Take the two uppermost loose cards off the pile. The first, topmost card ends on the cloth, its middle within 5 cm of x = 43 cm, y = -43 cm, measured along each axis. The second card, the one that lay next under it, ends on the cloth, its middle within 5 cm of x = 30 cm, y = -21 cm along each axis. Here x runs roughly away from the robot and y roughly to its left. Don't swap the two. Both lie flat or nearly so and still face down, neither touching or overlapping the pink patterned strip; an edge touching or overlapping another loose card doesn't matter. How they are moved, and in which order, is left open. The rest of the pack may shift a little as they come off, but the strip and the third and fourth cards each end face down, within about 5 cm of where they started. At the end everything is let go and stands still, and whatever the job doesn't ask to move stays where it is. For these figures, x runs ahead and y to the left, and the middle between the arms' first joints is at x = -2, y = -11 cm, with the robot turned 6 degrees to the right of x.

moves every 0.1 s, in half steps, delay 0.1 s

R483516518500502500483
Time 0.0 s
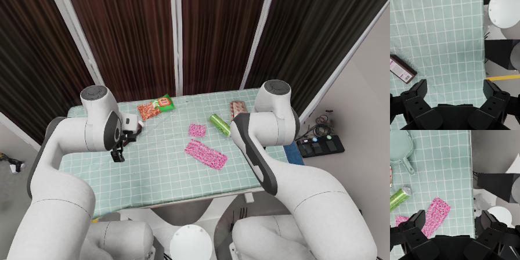C558 R561708361502600501508501400085e567626242 L436710355499600498506498400085e443626237

R466534537500504500483
R463538539500504500483
R452552549
R442558556497506504500
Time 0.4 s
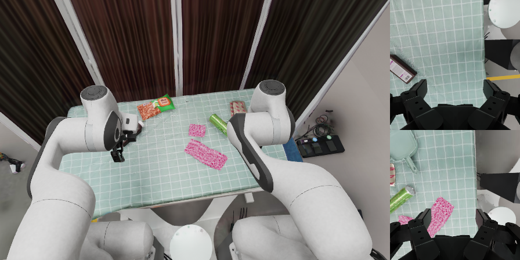C558 R559709364503600503508503400068e567625244 L436710355499600498506498400085e443626237

R435562563497508504500
R447548550495506503500
R445548554495506503500
R442550558497506506500
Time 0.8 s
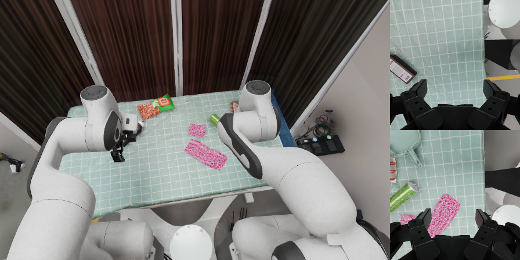C558 R552718371504600503507502400068e565621256 L436710355499600498506498400085e443626237

R437554565497508506500
R447546550497506506500
R445550552497506504500
R442554556497508504500
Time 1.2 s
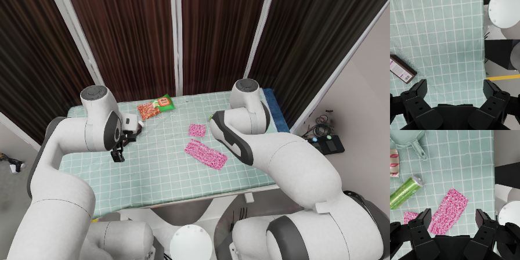C558 R546724379503600502505502400068e564618267 L436710355499600498506498400085e443626237

R438558561497508504500
R447548550497506504500
R447552552497506504500
R446556556497508504500
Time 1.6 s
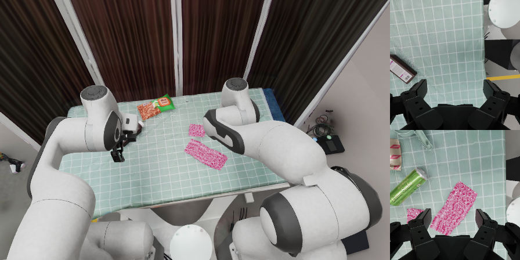C558 R539730386502600502504502400068e562618279 L436710355499600498506498400085e443626237

R441560563498508502500
R451550551498506502500
R451554553
R452558557500504498500
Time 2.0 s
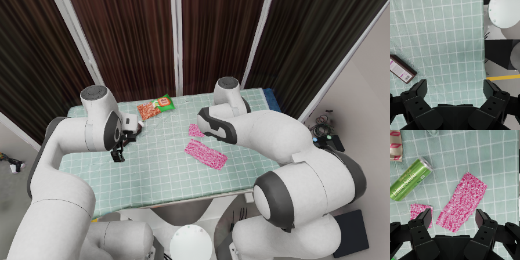C558 R532736392500600502501502400068e561618289 L436710355499600498506498400085e443626237

R449564563500506498500
R457554552
R457560552
R455564556500504498500
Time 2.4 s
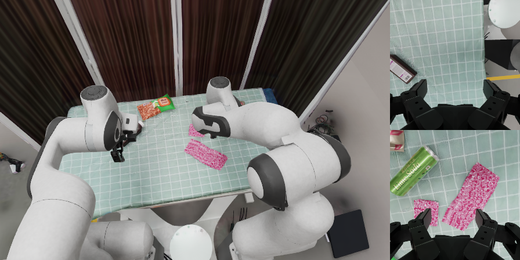C558 R525744399500600501499501400068e559621302 L436710355499600498506498400085e443626237

R450570561502506498500
R460558550
R460564550
R460568550500504498500
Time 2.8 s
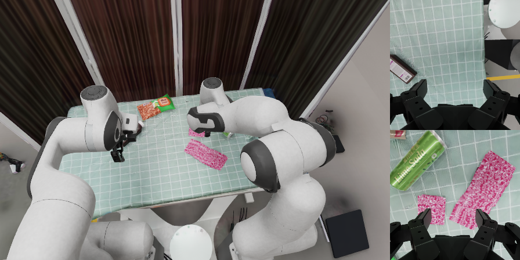C558 R519752405499600501498501400068e557625313 L436710355499600498506498400085e443626237

R457576556500506498500
R466564547
R471568542
R478566539
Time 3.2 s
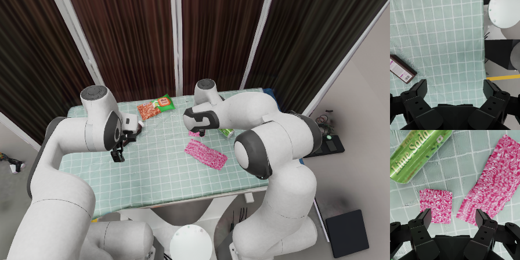C558 R513760411499600501496500400068e554631322 L436710355499600498506498400085e443626237

R482564536503504496500
R483558532503506496500
R488544524503504496500
R493538521503504496500
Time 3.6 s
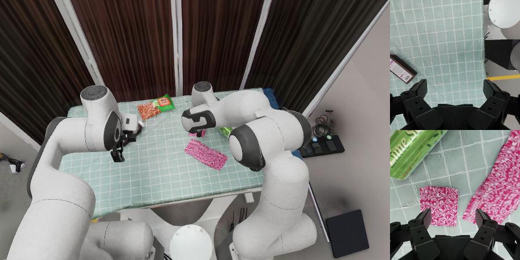C558 R511767414499600500495500400068e553635328 L436710355499600498506498400085e443626237

R495534517505504497500
R497532516505504497500
R498532512505504497500
R498532512
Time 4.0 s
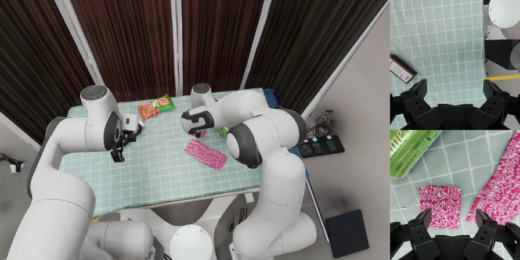C558 R510772415499600500494500400068e551638331 L436710355499600498506498400085e443626237

R498530512
R498530512
R500526512
R500520512
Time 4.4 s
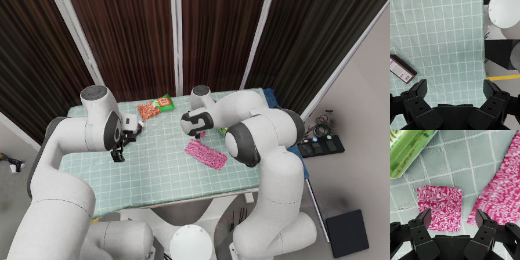C558 R509775415499600501493501400068e551639332 L436710355499600498506498400085e443626237

R500516512
R500512510
R500512510
R500512510
R500512510
R500512510
R501512508
R501512508
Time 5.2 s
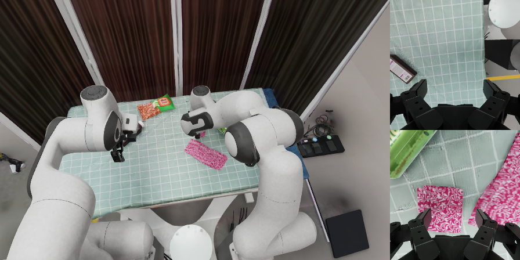C558 R509775416499600501493501400068e551640333 L436710355499600498506498400085e443626237

R499512506
R499510506
R501508506
R501506506
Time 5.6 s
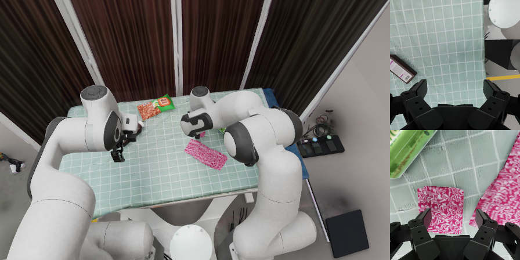C558 R509776416499600501493501400068e550640333 L436710355499600498506498400085e443626237

R501504504
hold
hold
hold
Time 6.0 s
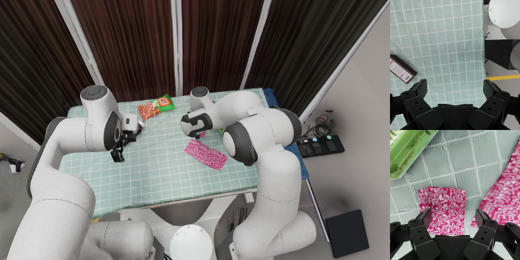C558 R510777417500600502492502400068e550641334 L436710355499600498506498400085e443626237

hold
R498504502
R495510503502502500500
R495516505
R495520505504504501500
R497516504
R497514504
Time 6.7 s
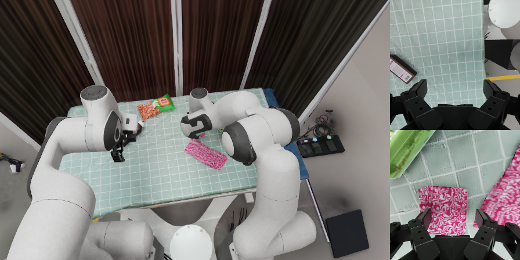C558 R509778417500600503491503400068e549642335 L436710355499600498506498400085e443626237

R499510504
R499508504
R499506504
R499504504
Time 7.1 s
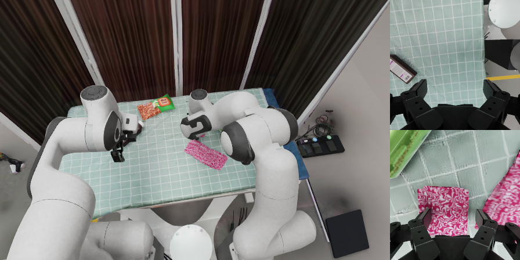C558 R509780418500600504490504401068e548643336 L436710355499600498506498400085e443626237

hold
hold
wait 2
R500500500500500498493
R500502500500500498493
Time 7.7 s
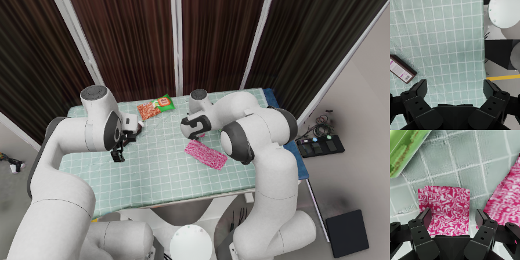C558 R509781418500600504490504401068e548644336 L436710355499600498506498400085e443626237

R500502500500500500485
R500500500500500500491
R500500500500500500492
hold
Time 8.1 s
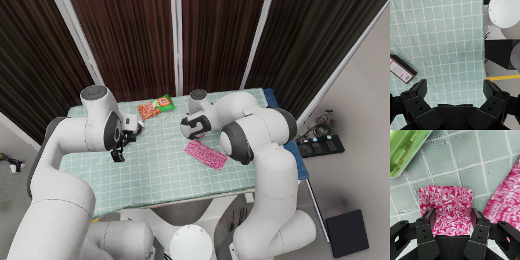C558 R508781418500600505490505401053e548644336 L436710355499600498506498400085e443626237

R501502496
R501502496
R501502496
R501502496
R501502496
R501502496
R501486496
R501472496
R505452495
R509432493
R520420489
R527418482
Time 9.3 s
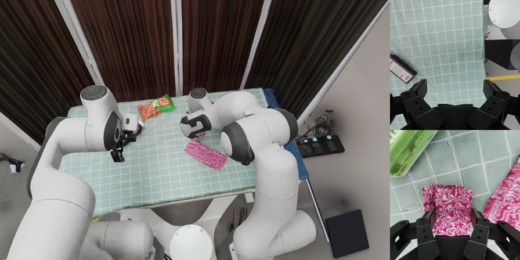C558 R509778419501600506490506401052e548642335 L436710355499600498506498400085e443626237

R526436478
R520458475
R514474474495498503500
R508484477493498503500
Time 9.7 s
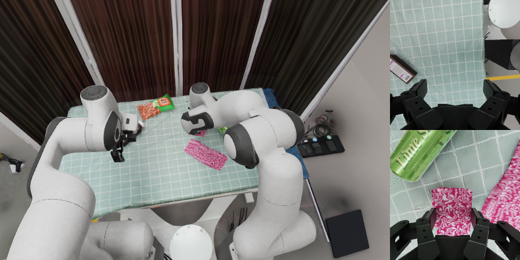C558 R511770420502600507489507401052e550638331 L436710355499600498506498400085e443626237

R505486479495498503500
R505484483495498503500
R505484483495498503500
R505482483495498503500
R505482483495498503500
R505482483495498503500
R505482483495498503500
R505482483495498503500
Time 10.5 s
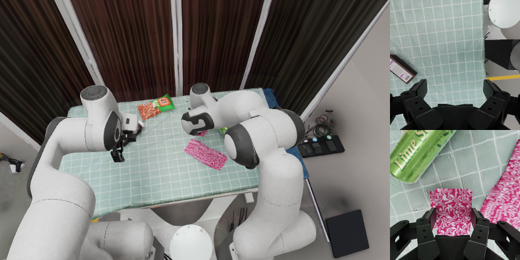C558 R511770419502600506489506401052e550638330 L436710355499600498506498400085e443626237

R503484484495498503500
R502486488
R501492492
R499496494
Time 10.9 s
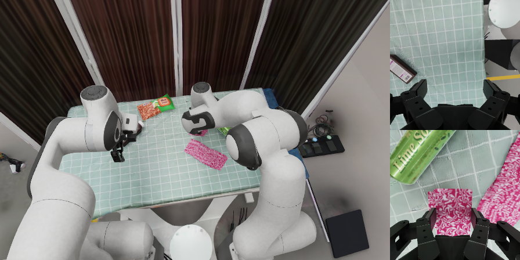C558 R512769417502600505490505401052e551637329 L436710355499600498506498400085e443626237

R499500496
hold
hold
hold
R507476495500504502481
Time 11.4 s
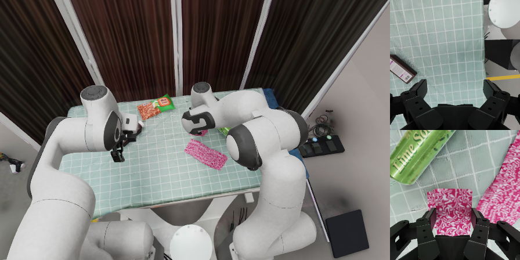C558 R512768417502600504490505401052e551636329 L436710355499600498506498400085e443626237

R513452492500506502481
R540440480500508502482
R559436471500510500483
R564446466500508500483
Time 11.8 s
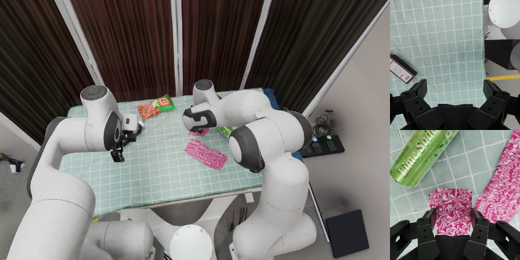C558 R514765417501600504488504401051e552634327 L436710355499600498506498400085e443626237

R573462459500508500483
R578474456500508500490
R578484456500508500490
R584490457502508500490
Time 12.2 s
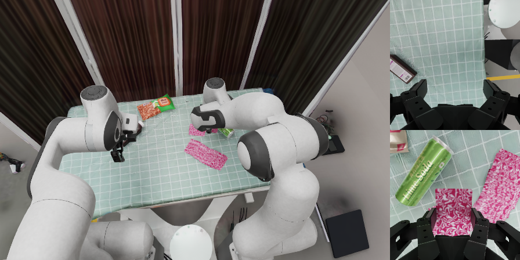C558 R524757412501600503483503402051e556628319 L436710355499600498506498400085e443626237

R586494459504508501490
R583494463504508501490
R583502463506508501490
R583506465506508501490
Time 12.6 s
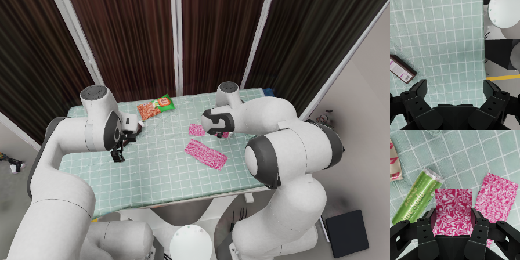C558 R539757404501600502478502402051e560625312 L436710355499600498506498400085e443626237

R578510466506508501490
R576524468506508501490
R574536469506508501490
R567542472506508501490
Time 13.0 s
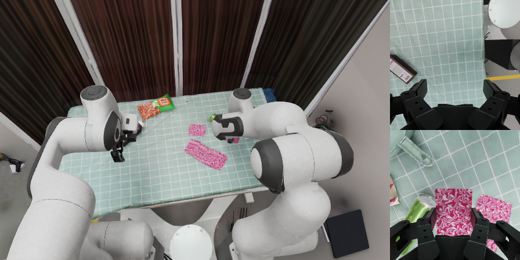C558 R551759398502600502474502403051e563623308 L436710355499600498506498400085e443626237

R558558479506508501490
R545564487506508501490
R533566495504508501490
R519554505
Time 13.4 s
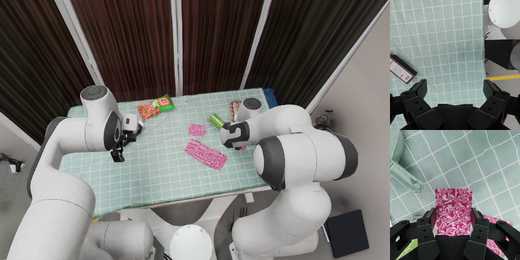C558 R560765393502600503470503405051e565623308 L436710355499600498506498400085e443626237

R512552512504504501490
R507548517504504501490
R507548517504506501490
R506546515504506499490
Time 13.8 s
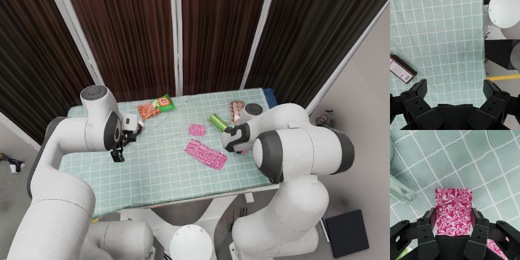C558 R562772391501600502468503405051e565625313 L436710355499600498506498400085e443626237

R505540517504506499490
R503536517504506499490
R501534518504506499490
R499532518504506499490
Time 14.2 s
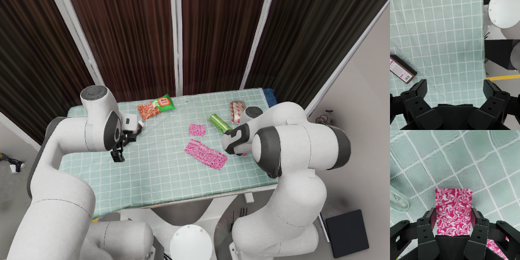C558 R563776391501600502467503406051e566627316 L436710355499600498506498400085e443626237

R499532520504504499490
R499528520
R499524520
R498518522
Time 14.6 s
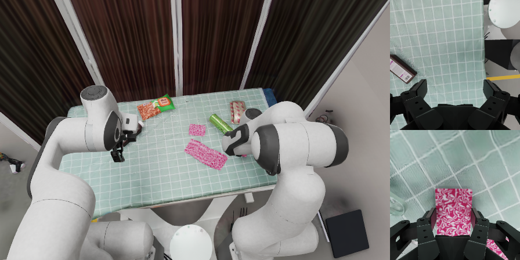C558 R563779390501600502466503406051e566628318 L436710355499600498506498400085e443626237

R498514522
R498514522
R498514522
R498514522
R498514522
R498514522
R499514520
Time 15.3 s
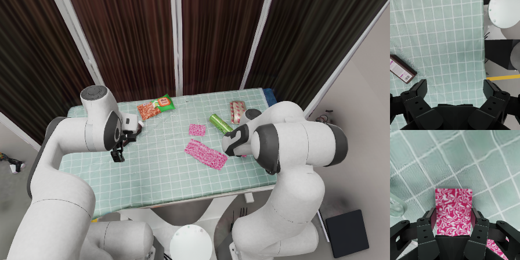C558 R563779391501600503466503406051e566628319 L436710355499600498506498400085e443626237

R499510516
R500506510
R501502504
hold
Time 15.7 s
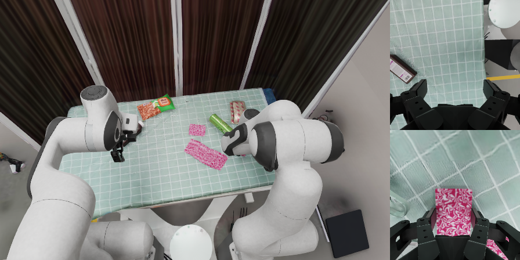C558 R563781393501600504465504407051e565630322 L436710355499600498506498400085e443626237

R502496500
R502496500
R502494500500500498517
R502494500500500498517
